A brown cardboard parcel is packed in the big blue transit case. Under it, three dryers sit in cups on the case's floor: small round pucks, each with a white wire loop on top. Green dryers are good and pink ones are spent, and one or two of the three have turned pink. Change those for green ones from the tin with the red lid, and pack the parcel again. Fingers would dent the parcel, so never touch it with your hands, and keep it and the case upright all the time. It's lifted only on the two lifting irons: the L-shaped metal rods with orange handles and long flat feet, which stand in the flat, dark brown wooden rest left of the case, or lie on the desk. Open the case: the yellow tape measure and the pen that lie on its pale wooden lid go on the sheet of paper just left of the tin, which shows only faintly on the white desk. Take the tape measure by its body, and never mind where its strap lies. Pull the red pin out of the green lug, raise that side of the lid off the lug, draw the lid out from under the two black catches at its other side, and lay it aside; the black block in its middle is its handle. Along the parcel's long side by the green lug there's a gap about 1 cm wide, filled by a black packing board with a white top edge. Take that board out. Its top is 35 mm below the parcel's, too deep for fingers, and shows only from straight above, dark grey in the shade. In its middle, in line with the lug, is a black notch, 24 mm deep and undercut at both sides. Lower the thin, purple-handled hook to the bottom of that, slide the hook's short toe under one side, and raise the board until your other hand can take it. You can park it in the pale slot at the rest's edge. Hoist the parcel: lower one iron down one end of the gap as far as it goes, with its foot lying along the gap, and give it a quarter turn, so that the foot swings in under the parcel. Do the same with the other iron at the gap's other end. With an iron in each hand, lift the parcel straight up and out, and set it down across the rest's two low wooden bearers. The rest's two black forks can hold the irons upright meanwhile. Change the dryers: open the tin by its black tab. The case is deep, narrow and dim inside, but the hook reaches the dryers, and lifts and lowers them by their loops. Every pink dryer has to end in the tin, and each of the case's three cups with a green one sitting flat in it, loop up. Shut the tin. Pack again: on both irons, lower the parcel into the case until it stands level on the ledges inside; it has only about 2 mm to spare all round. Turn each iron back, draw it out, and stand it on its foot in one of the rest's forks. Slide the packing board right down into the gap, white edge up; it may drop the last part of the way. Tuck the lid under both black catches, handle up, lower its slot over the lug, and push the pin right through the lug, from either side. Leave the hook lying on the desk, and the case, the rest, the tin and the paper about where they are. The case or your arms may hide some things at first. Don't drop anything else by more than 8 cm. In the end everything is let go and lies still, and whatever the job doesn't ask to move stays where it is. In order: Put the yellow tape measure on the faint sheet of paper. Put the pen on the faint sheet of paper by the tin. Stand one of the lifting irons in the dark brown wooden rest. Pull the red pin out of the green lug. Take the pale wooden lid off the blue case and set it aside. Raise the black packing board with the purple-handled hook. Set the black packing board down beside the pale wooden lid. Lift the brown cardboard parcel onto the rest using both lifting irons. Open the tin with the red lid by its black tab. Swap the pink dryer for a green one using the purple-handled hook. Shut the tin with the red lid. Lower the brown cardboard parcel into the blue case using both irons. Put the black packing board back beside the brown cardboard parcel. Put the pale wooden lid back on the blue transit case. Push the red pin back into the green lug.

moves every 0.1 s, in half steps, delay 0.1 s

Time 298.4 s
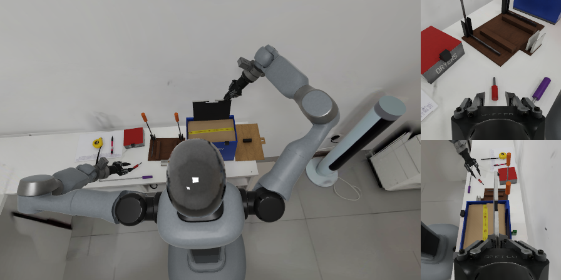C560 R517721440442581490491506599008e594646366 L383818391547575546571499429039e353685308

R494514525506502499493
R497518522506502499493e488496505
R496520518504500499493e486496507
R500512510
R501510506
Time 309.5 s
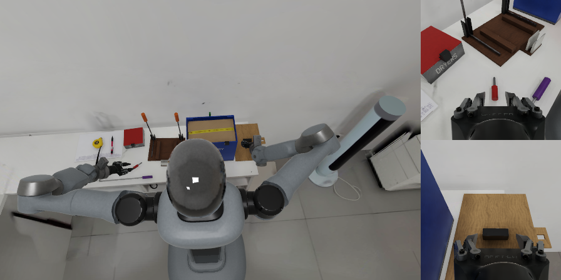C560 R564818437495571570600500507074e614689363 L383818391547575546571499429039e353685308

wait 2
R501510506
R500522510
R501518506
R500514508e476500523
R500514510e473500527
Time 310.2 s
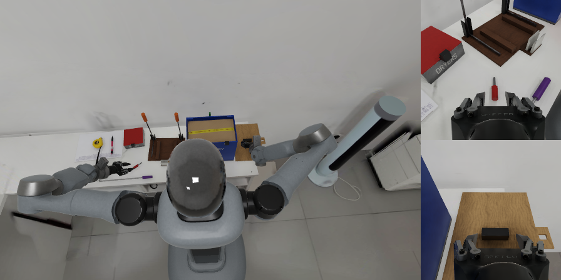C560 R564822438495571570600501506074e612690365 L383818391547575546571499429039e353685308

R499514512
R502512509
R499512504
R499510506e482502516
R499510506e479502518
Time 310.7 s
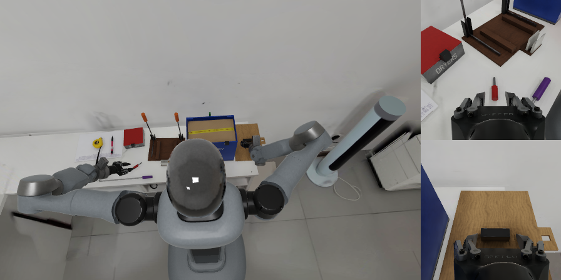C560 R564825440495571570600501506074e608691368 L383818391547575546571499429039e353685308

R501508506
R501506506
R500504502500500498460
R498502500500500498460
R498500500500500500460
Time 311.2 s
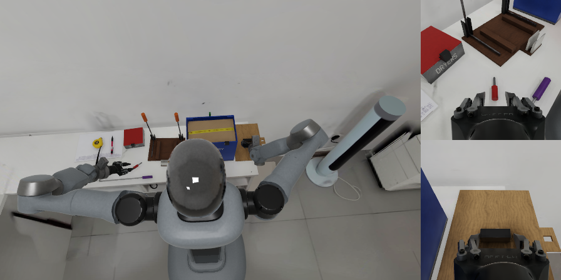C560 R564826442496571570600500507056e605691371 L383818391547575546571499429039e353685308

R500500498500500500460
R500500498500500500460
R500500498500500500460
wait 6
R508480502
R514460501502498500490
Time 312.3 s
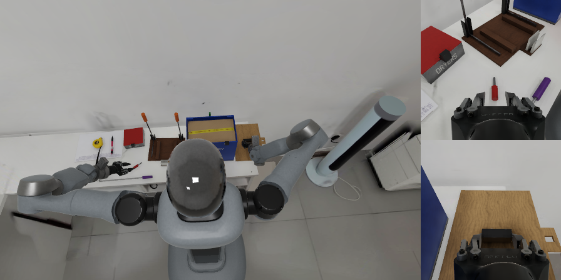C560 R564825441496571570600499507056e607688368 L383818391547575546571499429039e353685308

R527424506506488501490
R538402505508476500490
R552390508510472500490
R552392506510470500490
R552390508512468501490
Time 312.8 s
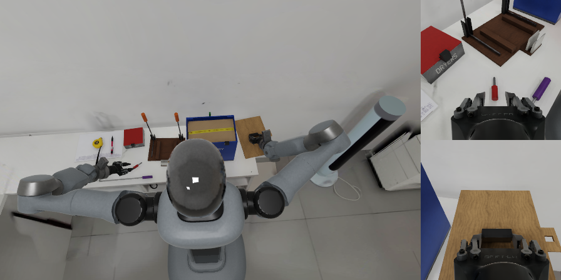C560 R573803441479567572596499529056e619674354 L383818391547575546571499429039e353685308

R550388508510468500490e557458390
R545386509508470502490e550468391
R538380513507472504490
R524400512505480503490
R516420512503486503490
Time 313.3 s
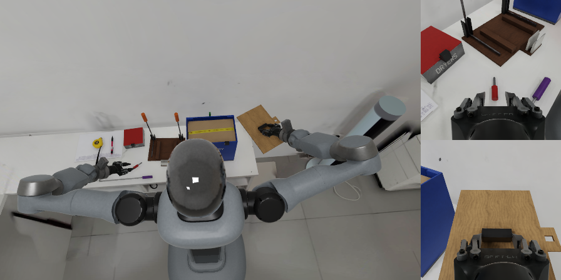C560 R581777441458563566584499554056e629664333 L383818391547575546571499429039e353685308

R499436504501486502490
R497436505502488500490e507490471
R483436504502486500490e504490474
R472434504504486501490
R466444504504486499490
